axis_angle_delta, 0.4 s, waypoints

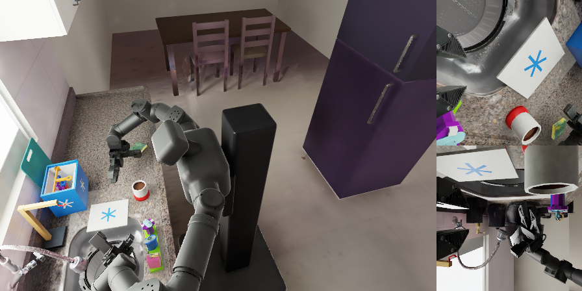R 394 -270 130, 17 99 0, 0 0 100, 30. L 343 61 78, 2 -74 -67, -81 -41 42, 40. Camera 96 690 1164, -19 -70 -69, -96 26 0

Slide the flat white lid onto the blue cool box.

right rotation: -0.16 0.74 0.65 0.1; gripper: 3.0
left position: 3.8 -8.4 -5.3; rotation: -0.34 0.67 0.66 27.7; gripper: 3.9
